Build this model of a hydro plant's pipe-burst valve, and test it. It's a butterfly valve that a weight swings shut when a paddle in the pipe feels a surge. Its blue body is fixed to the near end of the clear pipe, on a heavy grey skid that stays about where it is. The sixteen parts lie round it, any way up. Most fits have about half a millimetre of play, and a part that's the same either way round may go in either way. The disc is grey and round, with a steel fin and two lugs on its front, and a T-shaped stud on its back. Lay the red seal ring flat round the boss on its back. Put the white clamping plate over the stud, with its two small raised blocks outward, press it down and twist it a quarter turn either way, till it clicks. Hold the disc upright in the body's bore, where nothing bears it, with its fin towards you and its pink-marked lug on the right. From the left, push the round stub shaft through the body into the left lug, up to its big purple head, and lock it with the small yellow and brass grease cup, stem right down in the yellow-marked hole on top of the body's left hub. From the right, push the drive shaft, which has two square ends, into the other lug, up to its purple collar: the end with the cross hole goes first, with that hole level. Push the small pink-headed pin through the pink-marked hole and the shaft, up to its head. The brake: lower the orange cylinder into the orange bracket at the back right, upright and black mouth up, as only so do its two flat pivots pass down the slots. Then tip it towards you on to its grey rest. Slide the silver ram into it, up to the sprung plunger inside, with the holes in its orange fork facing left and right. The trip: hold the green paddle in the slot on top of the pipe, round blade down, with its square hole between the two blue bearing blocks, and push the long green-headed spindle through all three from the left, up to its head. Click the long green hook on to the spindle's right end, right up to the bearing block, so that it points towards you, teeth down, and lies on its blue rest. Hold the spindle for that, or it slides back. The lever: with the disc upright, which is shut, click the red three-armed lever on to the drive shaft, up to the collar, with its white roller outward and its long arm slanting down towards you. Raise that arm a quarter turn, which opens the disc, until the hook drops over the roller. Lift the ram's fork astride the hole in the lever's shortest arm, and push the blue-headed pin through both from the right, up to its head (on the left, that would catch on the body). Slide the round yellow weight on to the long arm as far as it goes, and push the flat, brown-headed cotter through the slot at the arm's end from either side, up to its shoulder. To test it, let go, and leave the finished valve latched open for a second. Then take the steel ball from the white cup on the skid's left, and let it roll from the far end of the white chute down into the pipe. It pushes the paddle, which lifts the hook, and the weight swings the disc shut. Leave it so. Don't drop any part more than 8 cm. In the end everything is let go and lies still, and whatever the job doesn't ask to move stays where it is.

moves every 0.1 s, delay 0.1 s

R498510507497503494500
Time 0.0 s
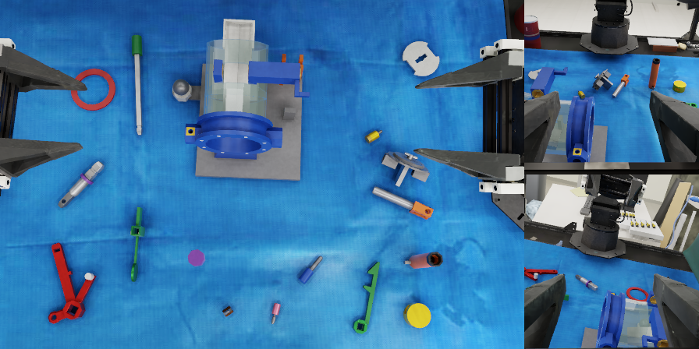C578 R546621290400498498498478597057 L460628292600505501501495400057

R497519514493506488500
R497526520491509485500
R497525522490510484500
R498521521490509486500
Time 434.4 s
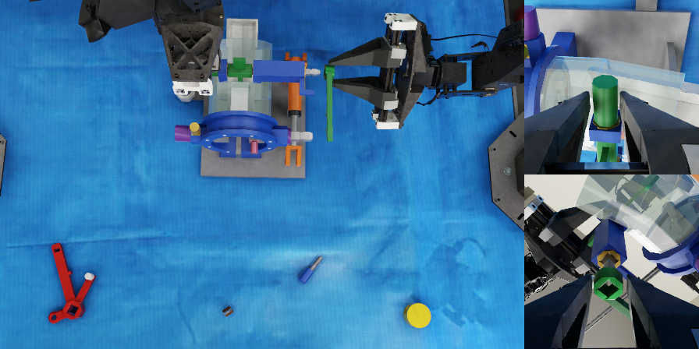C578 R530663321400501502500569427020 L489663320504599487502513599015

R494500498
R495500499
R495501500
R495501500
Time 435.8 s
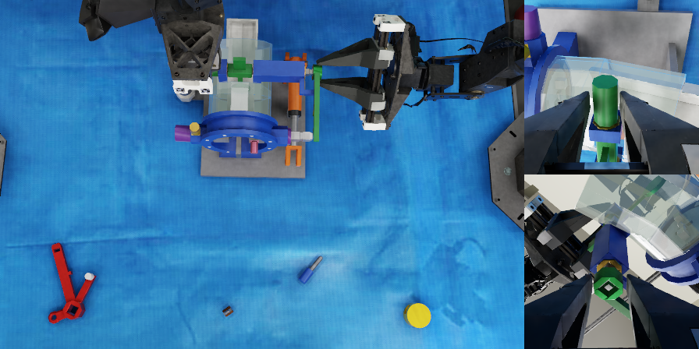C578 R526663320400500502498569428020 L489663320504599486502514599015

R495500500
R495500500
R495500500
R495501500
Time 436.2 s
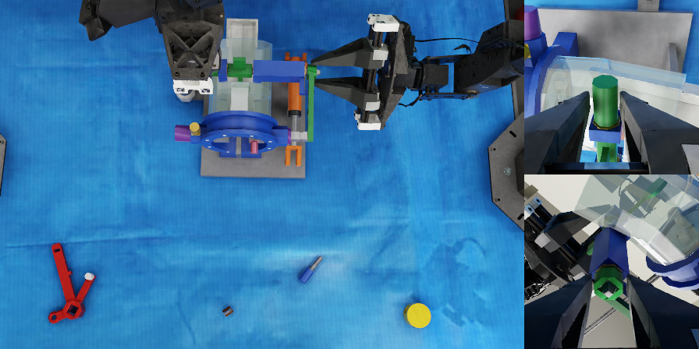C578 R524663320400500502498569428020 L489663320504599486502514599015

R497500501
R498500500
R498500501
R498500500
R498500500
R498500500
R498500500
R498500500
R498500500
R498500500
R498500500
R498500500
R498500500
R499500500
R500500501 L500501499500500500490
R500500500500500500514 L500501499500500500514
R500500500500500500508 L500501499500500500508
R500500500500500500505 L499501500500500500505
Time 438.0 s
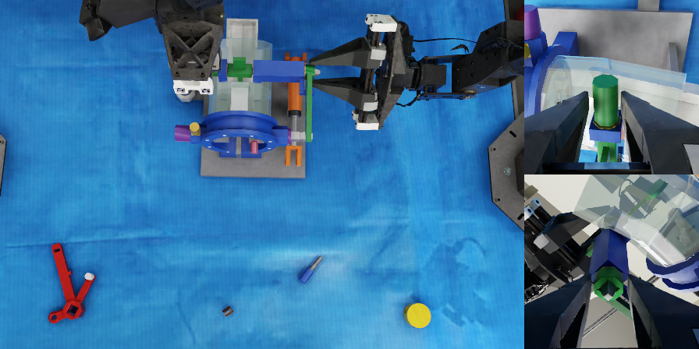C578 R523663320400500502498569428025 L489663319504599486502514599020

L497501503
L497501503
L497501503
L497501502
L497501503
L497501502
R507500500 L497494503
R514500499 L497486505
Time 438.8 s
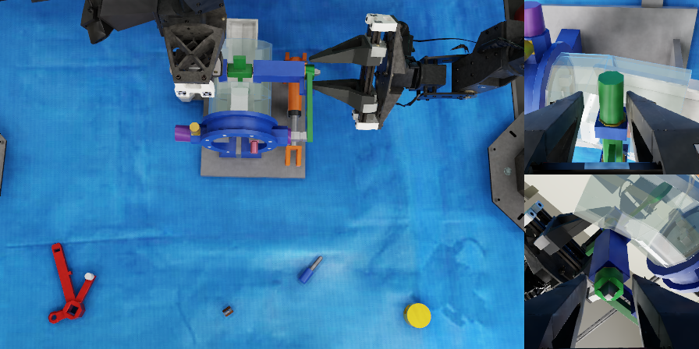C578 R523663321400500503498569428027 L489663319505599486503514599023

R520501499 L498480506
R523500500 L499476506
R517498500 L499465507500500498527
R510498500 L498456509501500498527
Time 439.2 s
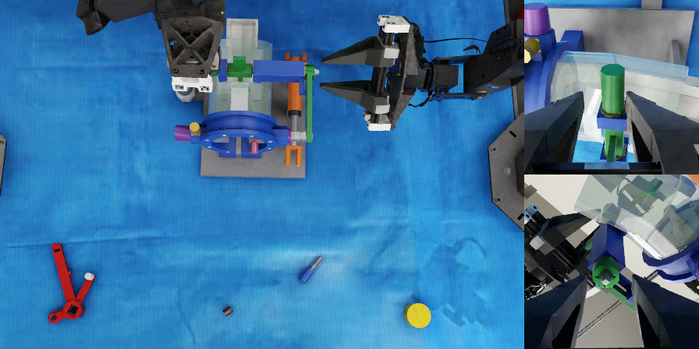C578 R528664320400500502499569428027 L489660319503599485503515599023

R506498499 L498462510501499498517
R505498499 L491475500502506498500
R504499499 L484485491503513497500
R504498500 L479496481503518497500
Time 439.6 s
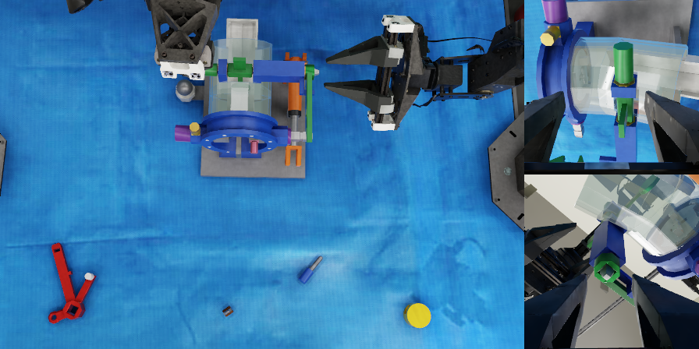C578 R529664320400500502499569428027 L487649318503599484510515598049

R503498500 L477507474503520498500
R502500500 L485508484502513499500
L485509484502513499500
L482512481503516498500
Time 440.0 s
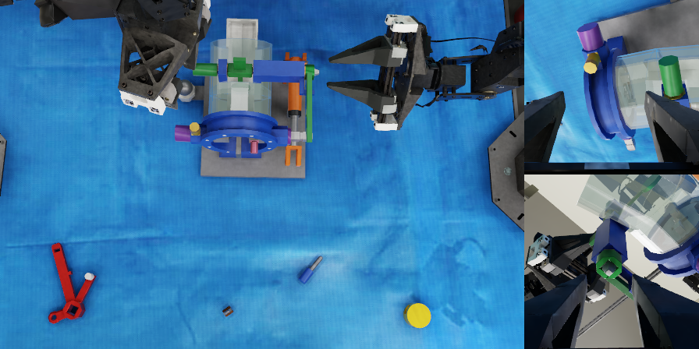C578 R530663320400500502498569428027 L481650309503599485532513594049

L487508486503512498500
L486510484502513498500
L482514482502516499500
L487510487502511499500
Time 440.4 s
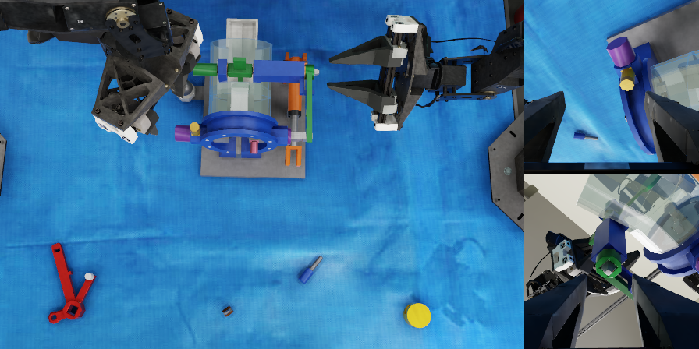C578 R530663320400500502498569428027 L477653302502599486546511588049

L486511484503513499500
L483513480503516498500
L487510486503513499500
L486511484502513499500
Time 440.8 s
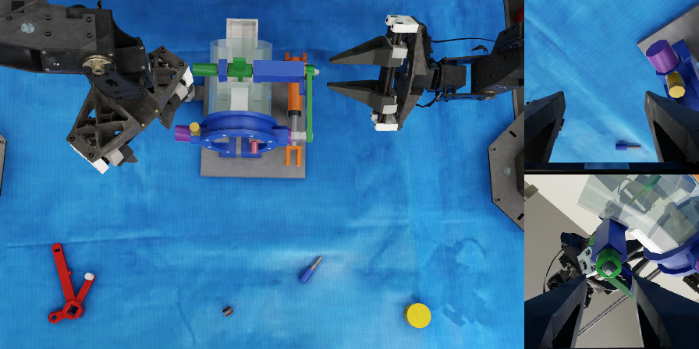C578 R530663320400500502498569428027 L471658292502599487564509576049

L483515481503516499500
L487512486502512499500
L486512483502514499500
L484514481503517498500
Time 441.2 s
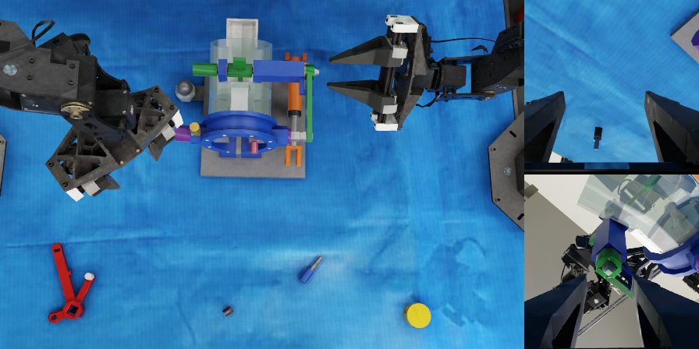C578 R530663320400500502498569428027 L466662285501599488577507564049

L488511486503513499500
L487513483502514499500
L484516481503516499500
L488512485502512499500
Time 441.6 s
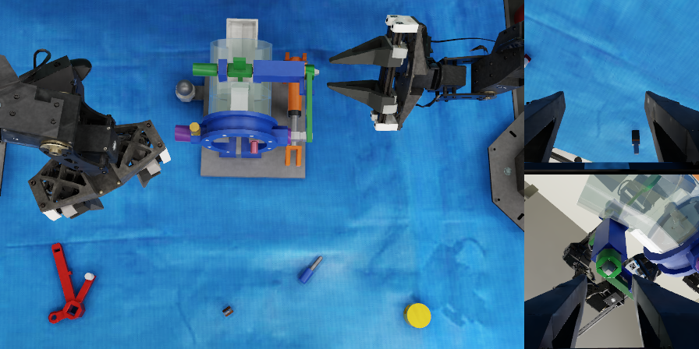C578 R530663320400500502498569428027 L461666277501599489588504548049

L487513483502514499500
L484515481503517498500
L488512486503513499500
L487512483503514499500
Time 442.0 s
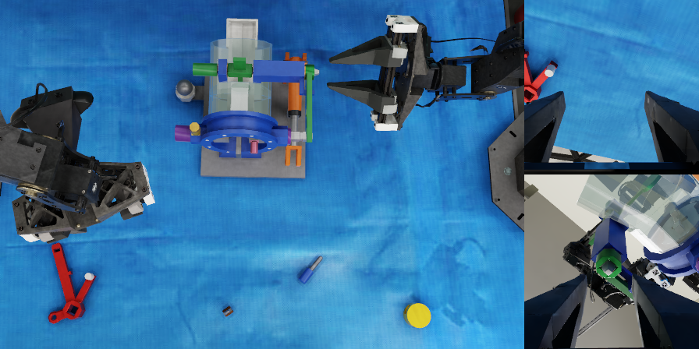C578 R530663320400500502498569428027 L457669270501600490594502533049

L486515481503517498500
L489513485502513499500
L487514484502514499500
L486516482503516499500
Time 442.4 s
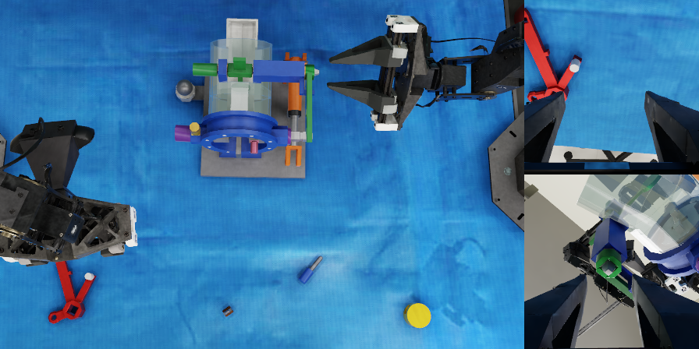C578 R530663320400500502498569428027 L452674261502600491599499513049

L488513485503513499500
L487515484503514499500
L485519481503517499500
L489516486503514500500
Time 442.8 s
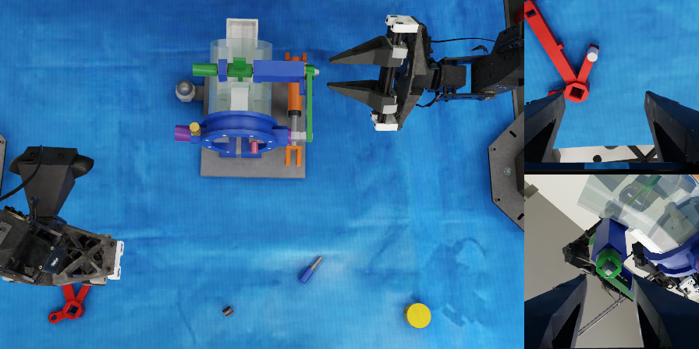C578 R530663320400500502498569428027 L447677254503600492600497495049

L489515486503513500500
L490515488503512499500
L489515486503513499500
L493512492503509500500
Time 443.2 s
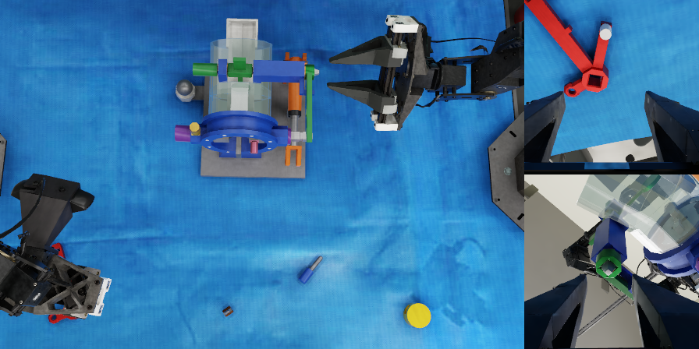C578 R530663320400500502498569428027 L442681246503600492598495478049

L495511495503508500500
L496511496503507500500
L496510496503506500500
L497509497503505500500
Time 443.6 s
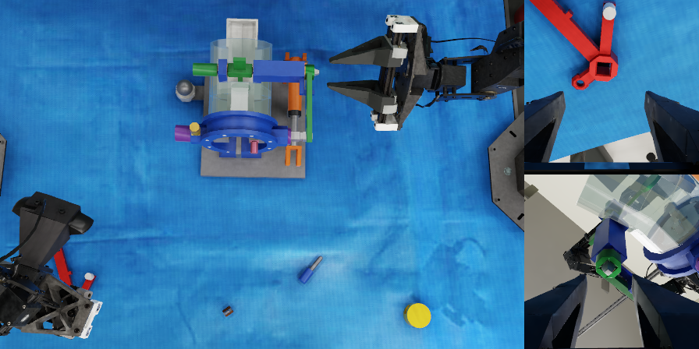C578 R530663320400500502498569428027 L440683242503600493595495469049

L498509498502505500500
L498508498502505500500
L498508499502505500500
L497508499502504500500
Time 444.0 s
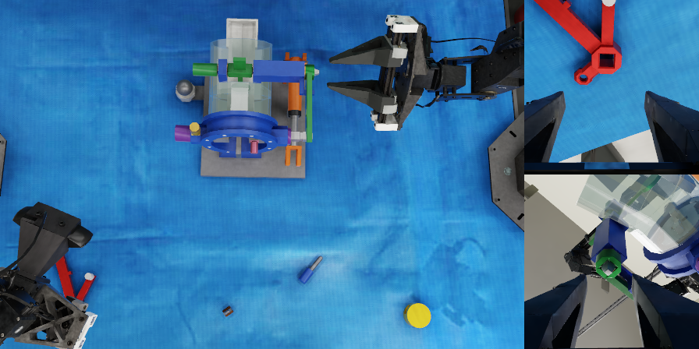C578 R530663320400500502498569428027 L438684240503600493593494463049

L499507501502503500500
L501506503
L501506505
L502505505
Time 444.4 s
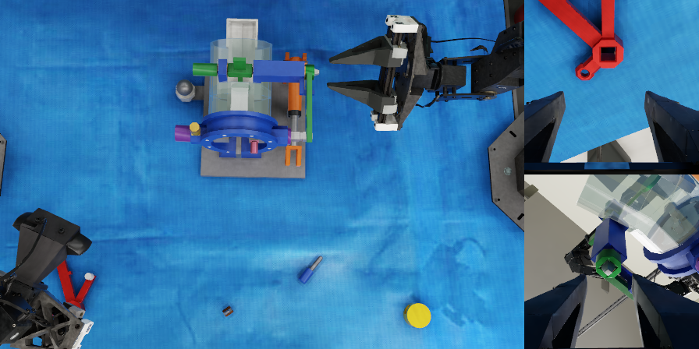C578 R530663320400500502498569428027 L438685239503600493592494460049

L502505505
L502504505
L502502503
L501501502
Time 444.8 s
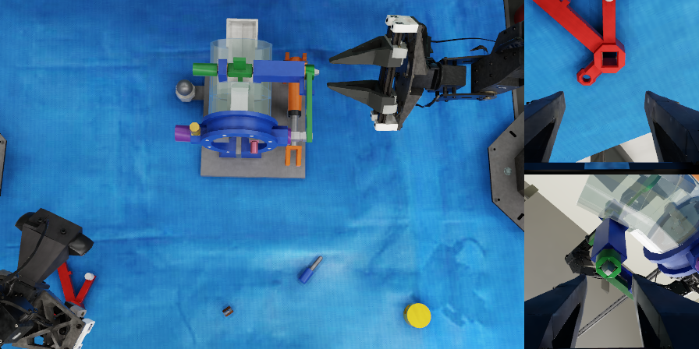C578 R530663320400500502498569428027 L438686239503600494591495459049

L501501502
hold
hold
hold
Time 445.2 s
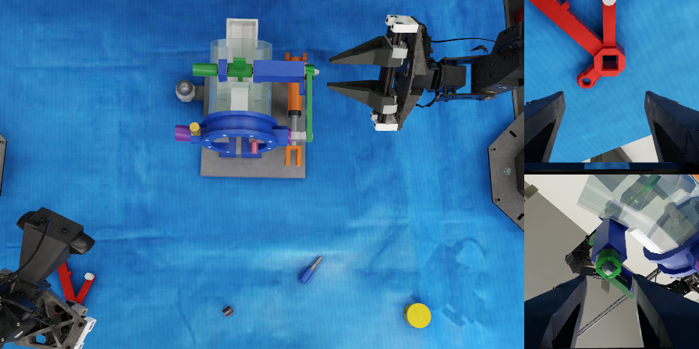C578 R530663320400500502498569428027 L438686240503600495591495460049

hold
L500511500
L501520500501499500500
L501520500
L501517500
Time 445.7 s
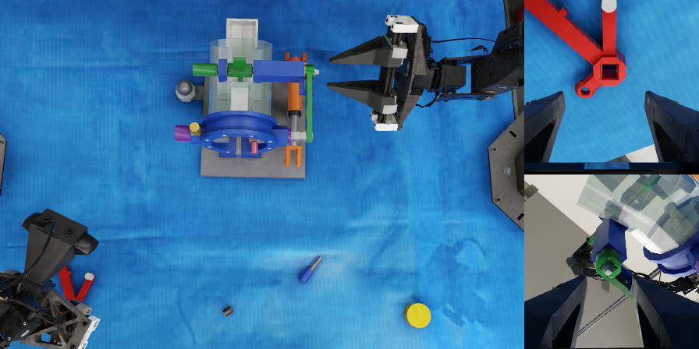C578 R530663320400500502498569428027 L438690240503600495591495460049

L500515500
L500513500
L500511500
L500510500
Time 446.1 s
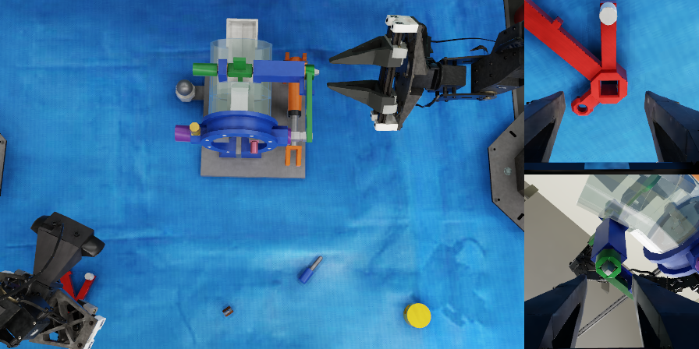C578 R530663320400500502498569428027 L439695240503600496591495460049

L500509500
L500508500
L499506500
L499505500
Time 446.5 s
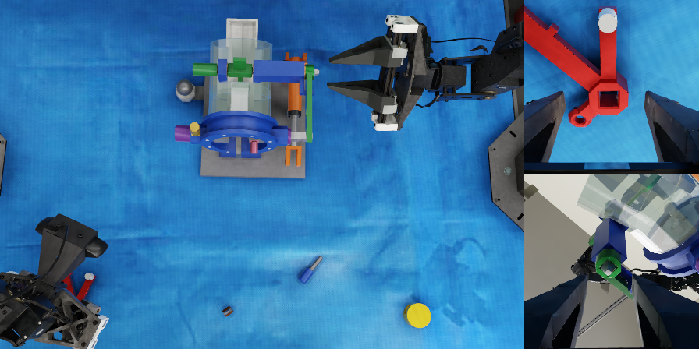C578 R530663320400500502498569428027 L439698240503600496591495460049

L499505500
L499503500
L498502500
hold
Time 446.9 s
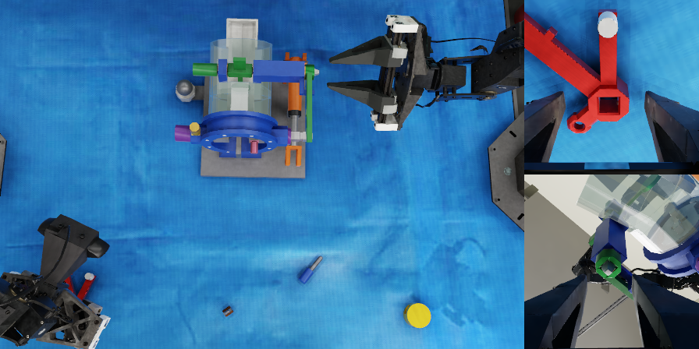C578 R530663320400500502498569428027 L439700240503600496591495460049

hold
L499500500500499500460
L499500500500499500460
L499500500500499500464
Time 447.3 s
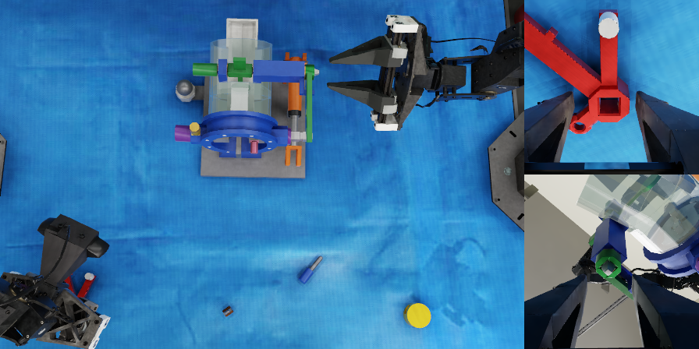C578 R530663320400500502498569428027 L439700240503600496592495460033

L499500500500500500472
L499500500500500500472
L500500500500500500472
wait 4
L503486501500502500490
L507473502500504500490
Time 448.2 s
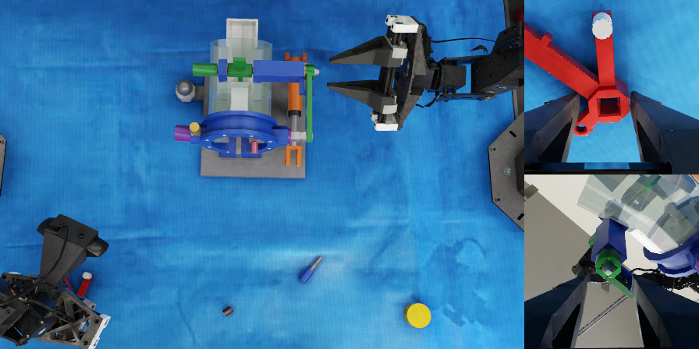C578 R530663320400500502498569428027 L438700240503600496592496460029

L521474506499511499490
L535482509498516498490
L542490511498518498490
L543495512499519499490
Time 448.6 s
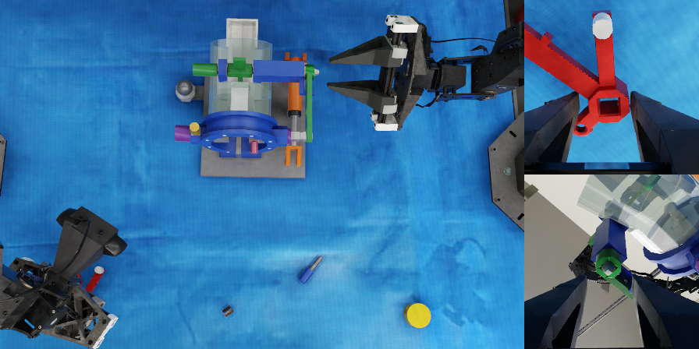C578 R530663320400500502498569428027 L445694243502600496584496446029

L542496512499520499490
L542496513499520499490
L543496513499520499490
L543496513499520499490
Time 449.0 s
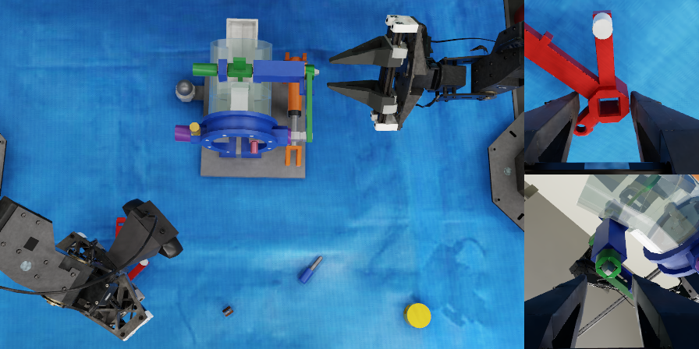C578 R530663320400500502498569428027 L458693249501600495566496425029

L543495513499520499490
L543495513499520499490
L544494513499520498490
L544495513499520498490
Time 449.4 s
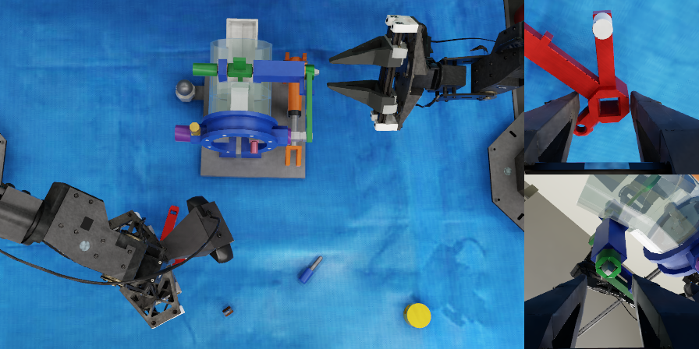C578 R530663320400500502498569428027 L471694254498600495544496410029

L544494513499520498490
L544494514499520498490
L545493514499520498490
L545492514499520498490
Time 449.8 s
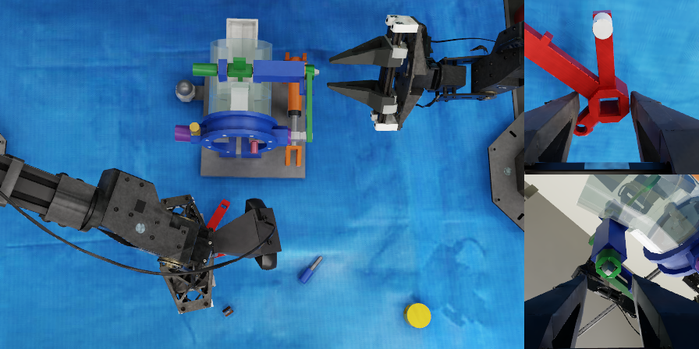C578 R530663320400500502498569428027 L484694259496600495518496402029

L545491514498520497490
L543491514499520497490
L532491510499513497490
L528493508499511497490
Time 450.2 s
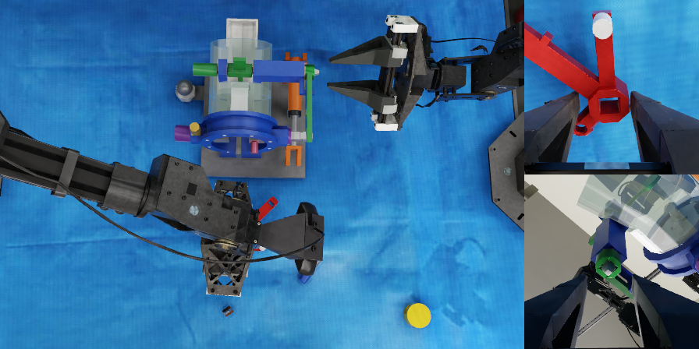C578 R530663320400500502498569428027 L497694264494600495494495400029

L528493507499511497490
L526493507499510497490
L523492507499508497490
L518495505499505497490
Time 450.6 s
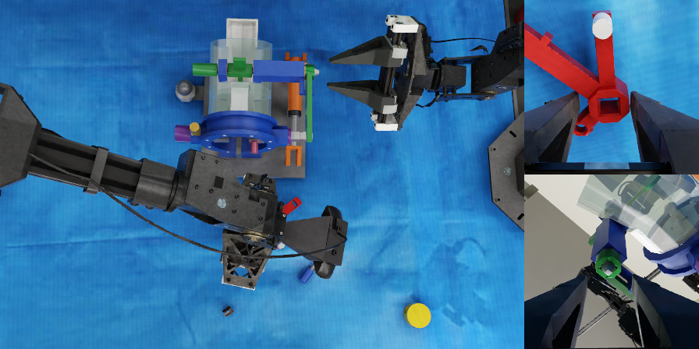C578 R530663320400500502498569428027 L503695267493600495480494402029

L512498502499502497490
L510499500499501497490
L510498500499501496490
L510498500499501496490
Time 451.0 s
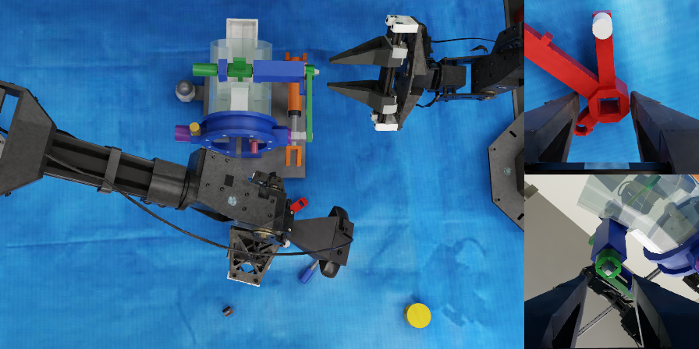C578 R530663320400500502498569428027 L505698267493600495478494403029

L510498500499501496490
L508497501499501497490
L508494501499501497490
L508492500
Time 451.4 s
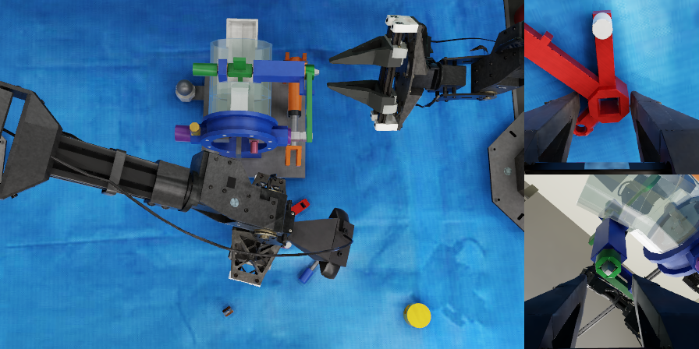C578 R530663320400500502498569428027 L506700267493600495477494403029

L508492501
L508492501
L508492501
L506493500
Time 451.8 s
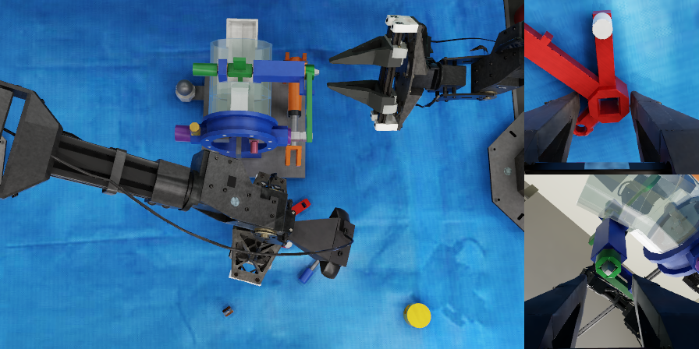C578 R530663320400500502498569428027 L506699268494600495476494403029

L504494499
L503495499
L503495499
L502496499
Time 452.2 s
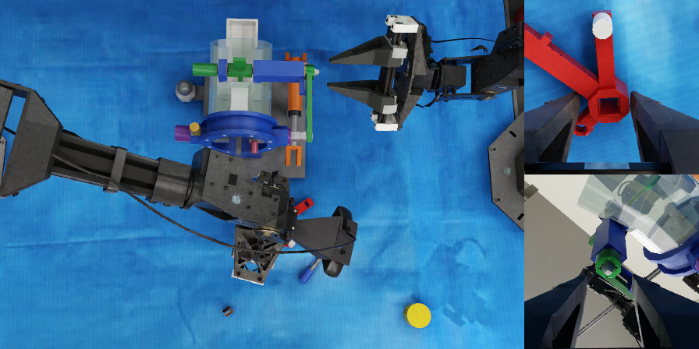C578 R530663320400500502498569428027 L507699268495600495476494403029

L501496500
L500497500
L500497500
L501497500
L500498500
L500498500
hold
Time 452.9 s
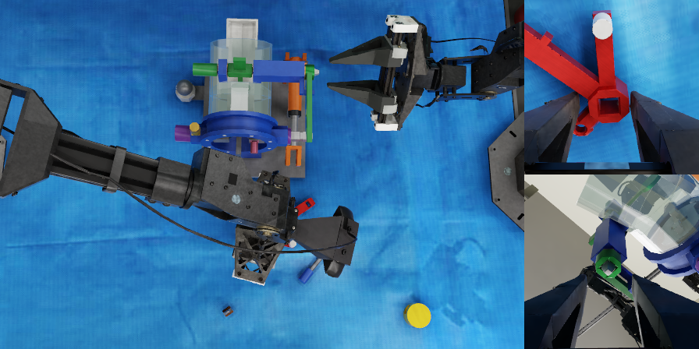C578 R530663320400500502498569428027 L508698268496600495476494403029

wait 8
L499504500
L499507501
L499507501
L498508501
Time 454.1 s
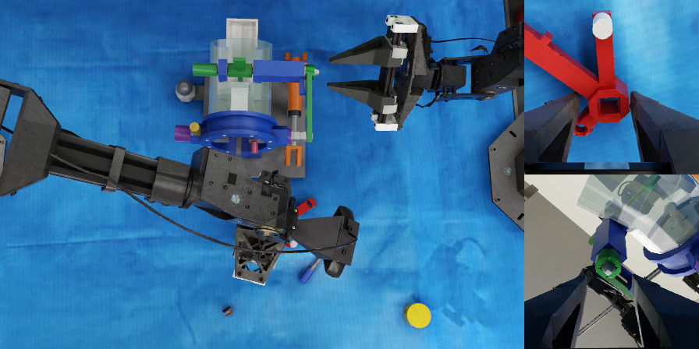C578 R530663320400500502498569428027 L508698268497600494476494403029

L497509500
L497509501
L497508501
L497507500
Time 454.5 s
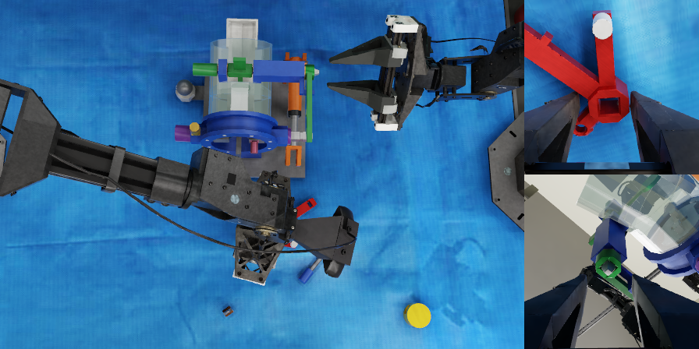C578 R530663320400500502498569428027 L508699268498600494476494403029

L498506501
L498507501
L498507501
L498506500
L498506501
L498505501
L499502500
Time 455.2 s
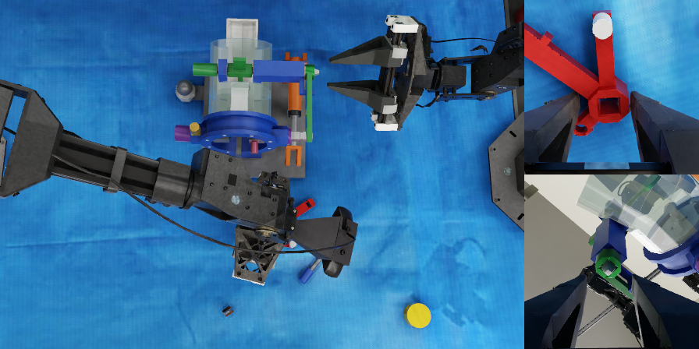C578 R530663320400500502498569428027 L508700268497600494476494403029

hold
hold
hold
R501487492505495500523 L500501500500500501514
R503476484510490501523 L500501500500500501511
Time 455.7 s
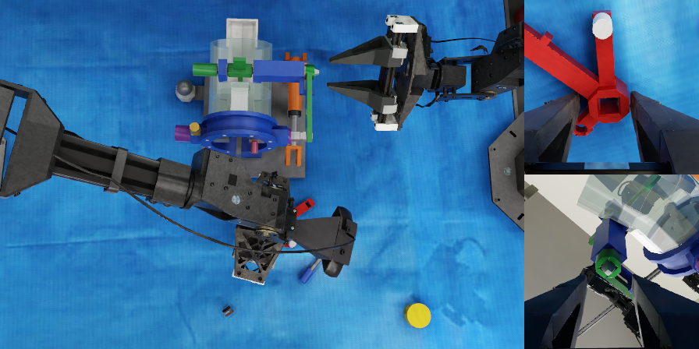C578 R530663320400500501499570428032 L508700268496600494476494403030

R503469479514487502513 L500501500500500501509
R503469477516486501500
R502474479518486501500 L503487501
R500475483519487502500 L503476501
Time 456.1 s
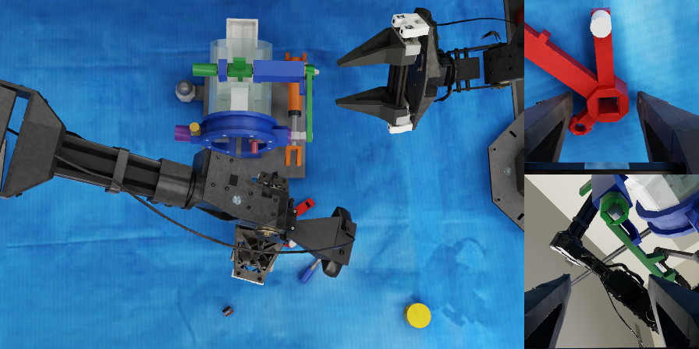C578 R531655313401500488508579439049 L507700268495600495476493403039

R498480488518489502500 L503463502
R497483491517491502500 L505452502
R496486493515493502500 L506450502500500496500
R495487495515493503500 L496453505500498494500
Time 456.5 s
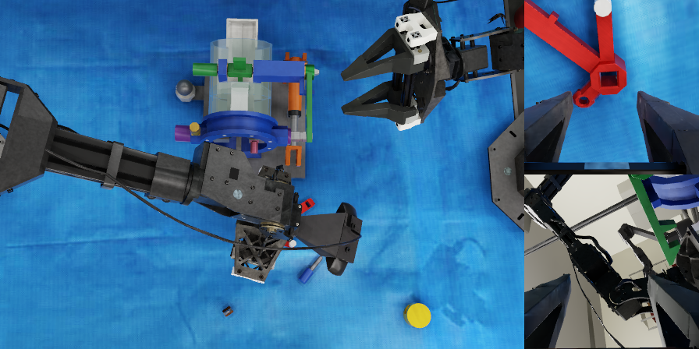C578 R532649307404503473515590459049 L507692268493600495476493403039

R494487495516493503500 L486455507500497492500
R494488496515494503500 L482459509500497491500
R494488496515494503500 L476465510499497490500
R493488496515493503500 L471470512499496490500
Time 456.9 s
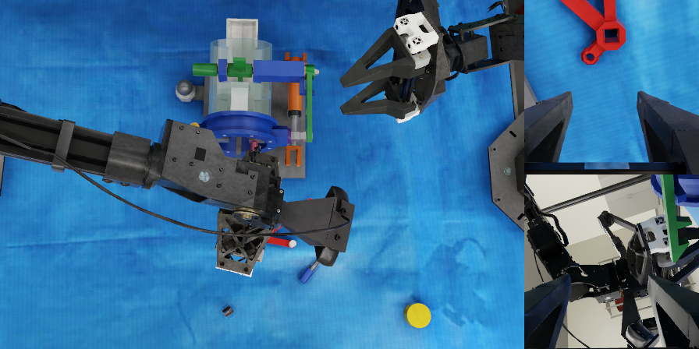C578 R531646305406507466515596476049 L502679271500600495478495403039

R493488496515493504500 L471472512499496490500
R492488495515492504500 L469474512500496490500
R491489495515492504500 L468474512500496490500
R491489495514492504500 L469476512500496490500
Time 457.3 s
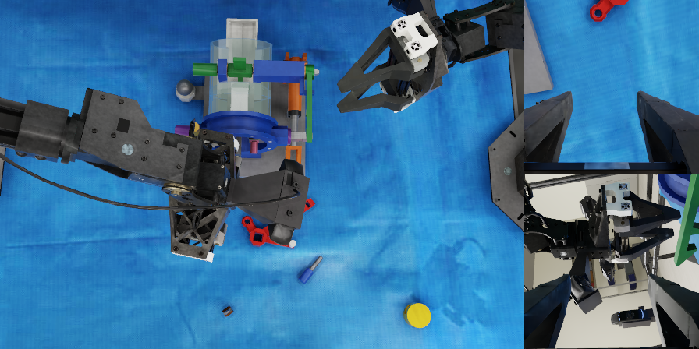C578 R530644304409510459514599493049 L492670275512599494481496402039

R490490495514492505500 L469477512500496490500
R489491496515492505500 L468477512500496490500
R489492496514493505500 L469478512500496491500
R488492496516491505500 L469479512500496491500
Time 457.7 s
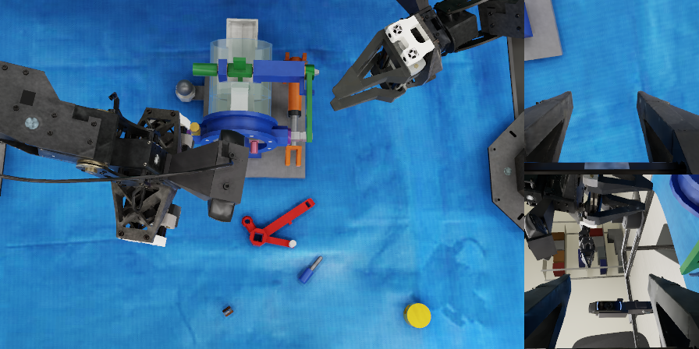C578 R527642303413514453510599511049 L481662278524597495485498401039

R486492495518490506500 L468480513499496491500
R485493495519488507500 L479488509499497494500
R484494494519488507500 L490497504
R484494494518488507500 L497503501
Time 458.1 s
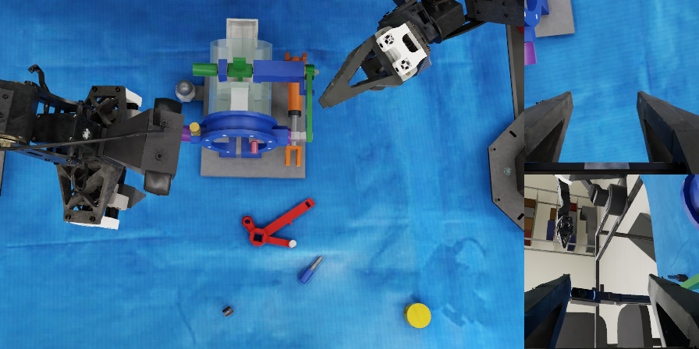C578 R524641301418519446501595532049 L472655282534594495489499401039

R484495493518487507500 L499503500
R484496493518487508500 L499503500
R484495493518487509500 L499503500
R485496493518487509500 L500502500
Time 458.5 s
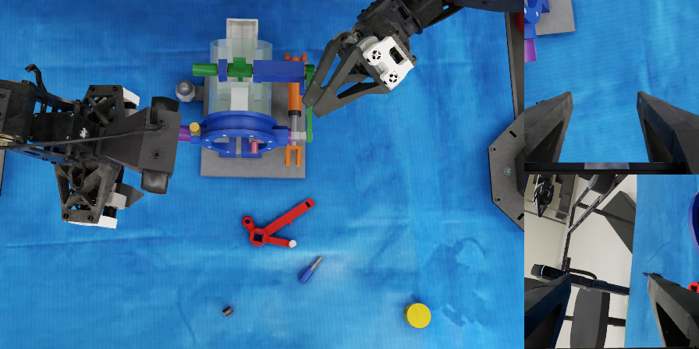C578 R520641300424525440490587549049 L472655282534594495489499401039

R484497492517486509500 L500502499
R485498492517486508500
R485498492517486508500
R486498491517486509500
